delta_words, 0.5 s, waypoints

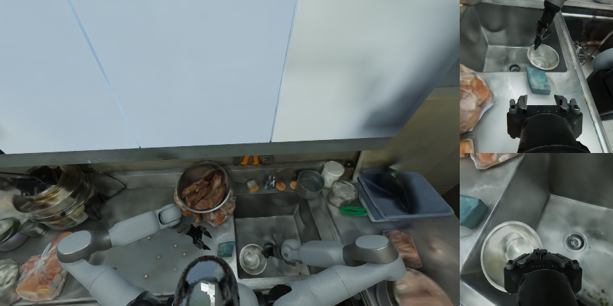R 170 1238 375, -33 91 26, 87 19 45, 2. L -119 1108 382, 58 80 -13, -3 -14 -99, 64. Camera 1569, -1 73 68, 100 1 0

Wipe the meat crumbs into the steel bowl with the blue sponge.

R left 10 down 11 tipaway 0 close 2 L left 1 away 1 tipaway 0 open 1
